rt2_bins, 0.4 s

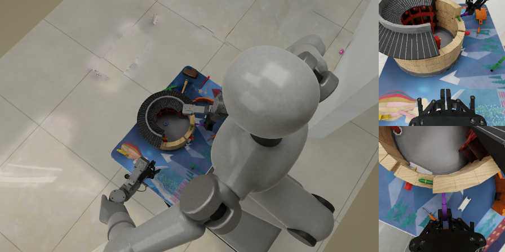R 228 -97 85, 21 14 -97, 55 -83 0, 8. L 298 191 89, 8 -81 -58, -99 -10 0, 2. Camera 14 285 1431, 19 -23 -95, -78 -63 0

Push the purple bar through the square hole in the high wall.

0 136 133 128 128 128 128 255 128 128 128 128 128 128 249
